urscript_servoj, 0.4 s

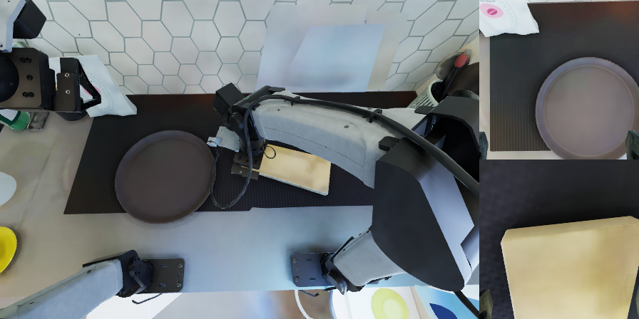R joints 36 105 70 -51 8 -36, 288 -46 39, 14 -7 -99, 94 -31 15, 98. L joints 12 77 99 -84 5 11, 278 270 301, 46 1 -89, -1 -100 -2, 98. Camera 54 1 549, 40 -2 -92, -3 -100 1
servoj([0.6349, 1.8295, 1.2217, -0.8895, 0.1348, -0.6253]) # right
rq_move(0) # right
servoj([0.2064, 1.3519, 1.7197, -1.4634, 0.0876, 0.1964]) # left
rq_move(0) # left

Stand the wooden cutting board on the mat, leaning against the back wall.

servoj([0.5768, 1.9199, 1.2925, -0.8878, 0.0670, -0.6888]) # right
